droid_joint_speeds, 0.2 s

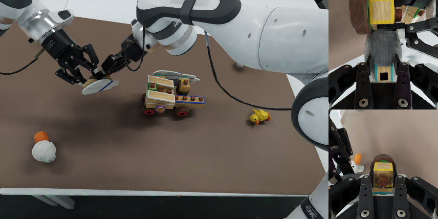R joints 13 26 24 -99 47 123 -45, 477 113 149, -31 69 -66, 67 -33 -66, 32. L joints -8 5 -7 -120 -50 94 3, 415 128 185, -45 -70 -55, 27 -70 67, 41. Camera 8 11 714, 52 -15 -84, -2 -99 16

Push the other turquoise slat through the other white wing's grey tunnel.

[0.00, 0.00, 0.00, 0.00, 0.00, 0.00, 0.00, 1.00, 0.02, -0.01, 0.01, 0.00, -0.01, -0.07, 0.01, 0.92]
